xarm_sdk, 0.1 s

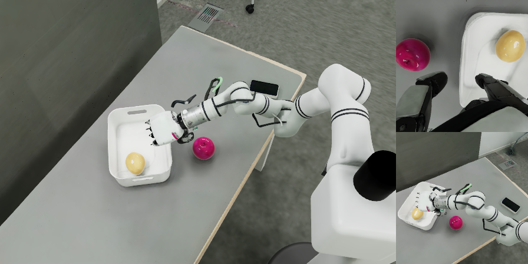R 401 250 130, 27 -20 -94, 71 70 5, 46, tips 35 35 149, 34 107 156, 9 70 85, -9 71 80, -29 73 76. Camera -12 687 1143, 30 -43 -85, -83 -56 0
arm.set_servo_cartesian([400.8, 249.9, 130.2, 176.7, 19.5, 133.8])
arm.set_gripper_position(408)
arm.move_thumb(35.3, 35.0, 149.4)
arm.move_index(33.9, 106.6, 156.3)
arm.move_middle(9.5, 70.2, 85.2)
arm.move_ring(-8.9, 70.6, 80.2)
arm.move_little(-29.1, 73.4, 76.5)

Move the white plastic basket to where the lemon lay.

arm.set_servo_cartesian([414.9, 233.9, 131.9, 174.3, 12.2, 135.1])
arm.set_gripper_position(464)
arm.move_thumb(35.3, 35.1, 149.4)
